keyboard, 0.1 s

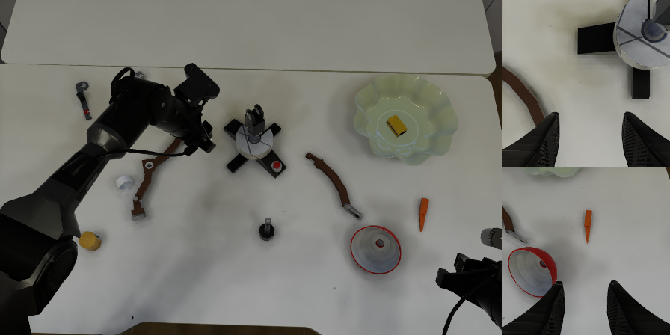R 324 635 107, 9 82 56, 98 2 -19, 27. L -102 739 381, 24 93 26, 70 2 -71, 41. Camera 863, 0 93 38, 100 0 0

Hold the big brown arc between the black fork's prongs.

L> a10 f7 k1 q2 j2 x1
